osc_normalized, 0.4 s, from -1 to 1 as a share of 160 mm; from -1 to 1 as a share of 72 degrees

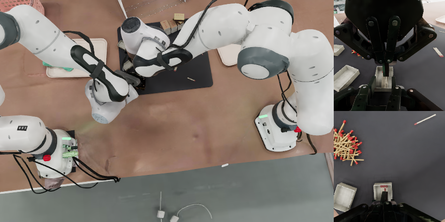R 324 83 34, 0 0 -100, -53 -85 0, 1. L 307 99 17, 74 -45 -50, -52 -85 0, 32. Camera -163 3 1040, 25 -2 -97, -11 -99 -1

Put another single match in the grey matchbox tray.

[0.035, -0.029, 0.093, 0.000, 0.005, 0.010, 0.64, 0.000, 0.000, 0.000, 0.000, 0.000, 0.000, 0.29]
